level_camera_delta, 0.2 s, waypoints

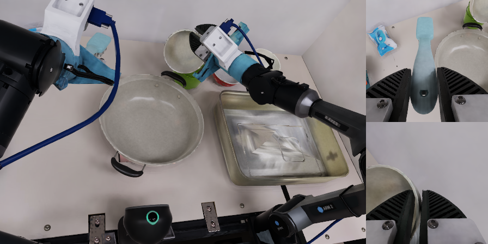R 193 495 598, -52 29 80, 50 -66 56, 9. L -55 434 377, 14 72 68, 98 0 -19, 30. Camera 734, 25 80 54, 95 -30 0

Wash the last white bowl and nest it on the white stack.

R524508527487511505491 L500500500500500500470
